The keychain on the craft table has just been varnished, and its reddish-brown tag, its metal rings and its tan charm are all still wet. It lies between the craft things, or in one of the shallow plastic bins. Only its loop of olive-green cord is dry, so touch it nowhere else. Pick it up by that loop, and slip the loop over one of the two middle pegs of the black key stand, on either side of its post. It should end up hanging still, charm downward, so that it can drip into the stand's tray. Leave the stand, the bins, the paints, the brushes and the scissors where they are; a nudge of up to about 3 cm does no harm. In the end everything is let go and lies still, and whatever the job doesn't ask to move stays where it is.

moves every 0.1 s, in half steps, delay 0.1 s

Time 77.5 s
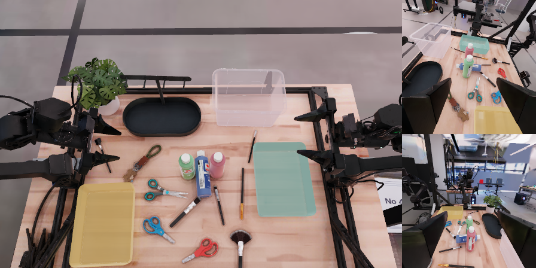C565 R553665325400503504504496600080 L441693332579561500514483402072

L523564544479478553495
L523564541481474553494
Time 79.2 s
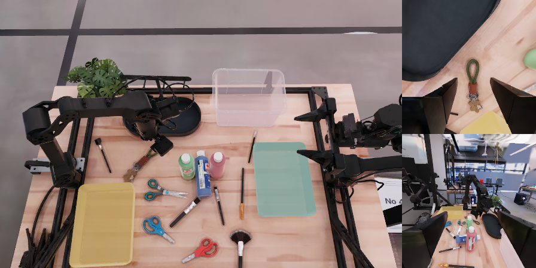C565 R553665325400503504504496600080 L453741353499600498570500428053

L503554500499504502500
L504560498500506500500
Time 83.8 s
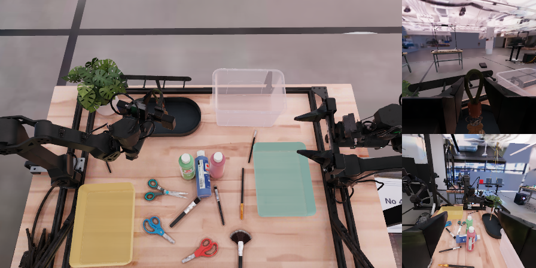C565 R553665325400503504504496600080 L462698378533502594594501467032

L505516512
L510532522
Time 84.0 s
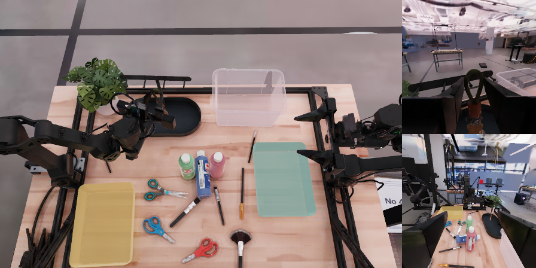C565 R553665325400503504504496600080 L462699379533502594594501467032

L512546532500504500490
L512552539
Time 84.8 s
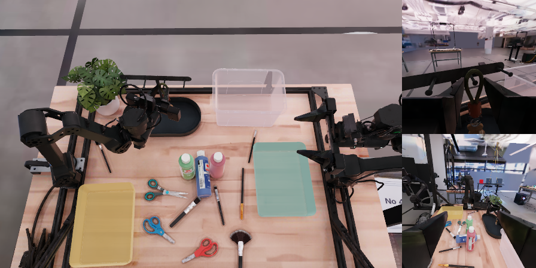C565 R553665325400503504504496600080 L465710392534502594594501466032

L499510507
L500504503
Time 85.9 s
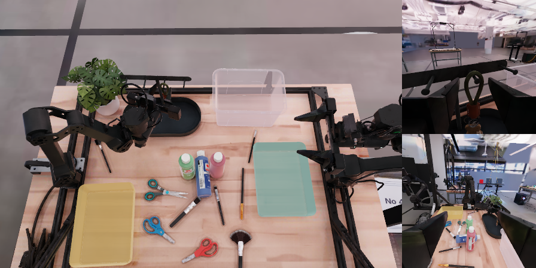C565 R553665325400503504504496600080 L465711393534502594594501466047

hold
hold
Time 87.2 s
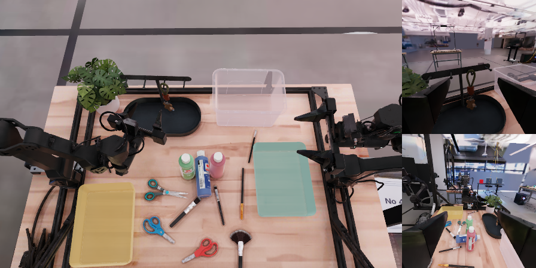C565 R553665325400503504504496600080 L456700367535501594594501465078

hold
hold
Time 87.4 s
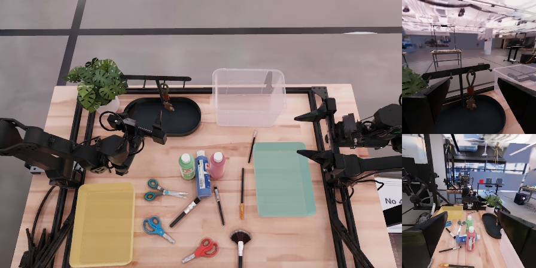C565 R553665325400503504504496600080 L456700367535501594594501465078

hold
hold
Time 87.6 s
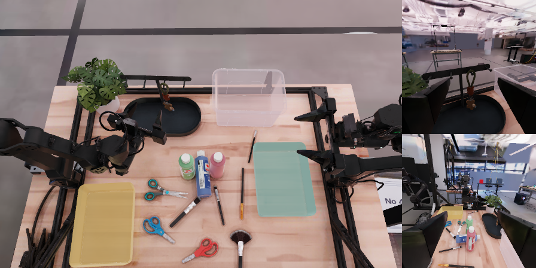C565 R553665325400503504504496600080 L456700367535501594594501465078

hold
hold
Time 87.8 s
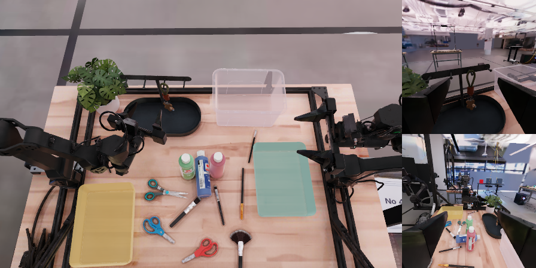C565 R553665325400503504504496600080 L456700367535501594594501465078

hold
hold
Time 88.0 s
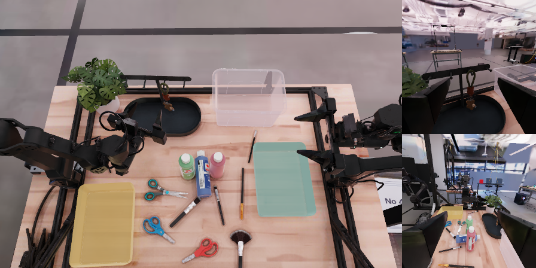C565 R553665325400503504504496600080 L456700367535501594594501465078

hold
hold
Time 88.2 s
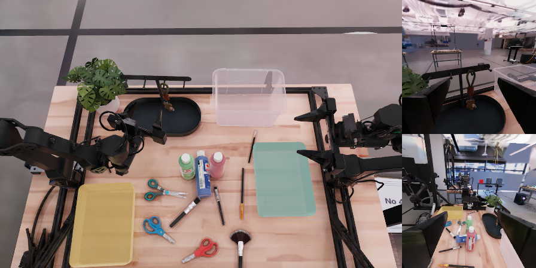C565 R553665325400503504504496600080 L456700367535501594594501465078

hold
hold
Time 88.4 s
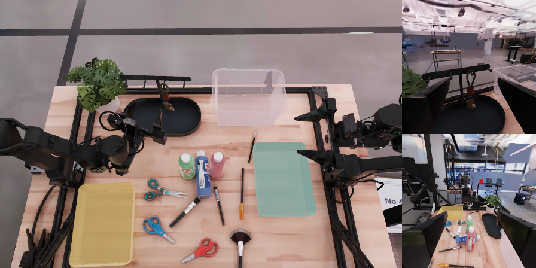C565 R553665325400503504504496600080 L456700367535501594594500465078

done
